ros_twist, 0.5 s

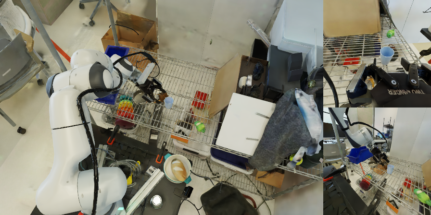R 612 8 33, -1 -86 -51, -100 0 2, 76. Camera -24 -260 1096, 47 20 -86, 40 -92 0

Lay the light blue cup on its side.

twist: {linear: {x: 0.001, y: -0.050, z: -0.031}, angular: {x: 0.00, y: 0.00, z: 0.00}}
gripper: {position: 0.077}
